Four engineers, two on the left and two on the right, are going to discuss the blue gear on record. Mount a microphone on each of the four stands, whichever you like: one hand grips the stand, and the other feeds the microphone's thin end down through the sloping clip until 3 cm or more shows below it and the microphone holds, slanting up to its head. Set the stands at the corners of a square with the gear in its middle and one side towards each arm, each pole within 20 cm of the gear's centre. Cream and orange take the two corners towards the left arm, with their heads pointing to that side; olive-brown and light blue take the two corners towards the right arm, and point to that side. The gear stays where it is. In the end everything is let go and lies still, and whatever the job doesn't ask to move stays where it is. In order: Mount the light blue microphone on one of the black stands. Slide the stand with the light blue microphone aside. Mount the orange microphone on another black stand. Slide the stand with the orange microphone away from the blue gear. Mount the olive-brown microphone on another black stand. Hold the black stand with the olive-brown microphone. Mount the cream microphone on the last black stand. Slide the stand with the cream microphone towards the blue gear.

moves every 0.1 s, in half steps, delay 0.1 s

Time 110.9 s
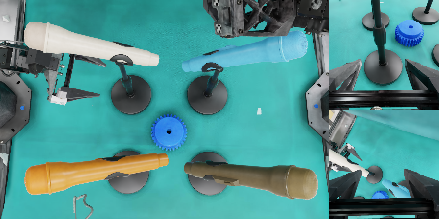C578 R523593314452570553586526544070 L465669304590540486485500401070

L486508498
L490508498
L490506498
L490506498
L490508498
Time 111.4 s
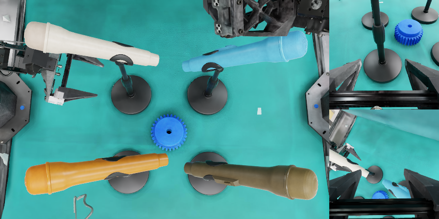C578 R523593314452570553586526544070 L464669303590540486485500401070

L493506499
L497504499
hold
hold
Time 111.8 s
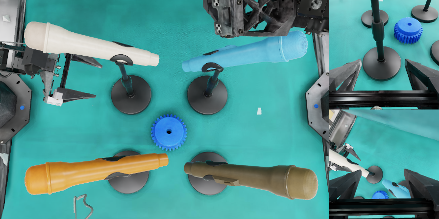C578 R523593314452570553586526544070 L463669303590541486485499401070

hold
hold
hold
hold
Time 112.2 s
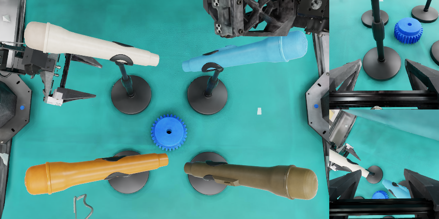C578 R523593314452570553586526544070 L463669303590541486485499401070

hold
hold
hold
hold
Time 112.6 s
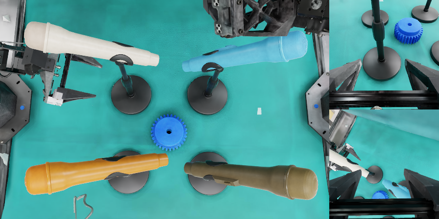C578 R523593314452570553586526544070 L463669303590541486485499401070

hold
hold
